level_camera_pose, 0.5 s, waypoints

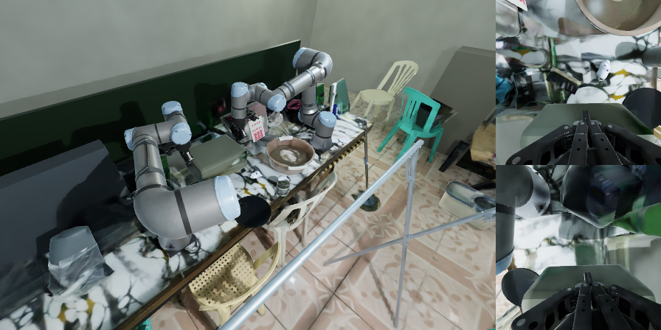R -285 722 812, 5 100 4, -62 0 79, 1. L -50 725 997, -4 100 -3, 62 0 -79, 0. Camera 1720, 0 67 75, 100 -1 0
R429681453505600504438500579001 L488681499496600497562500421000

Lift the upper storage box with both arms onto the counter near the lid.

R440691435504600506422500562001 L486690491496600495578500438000
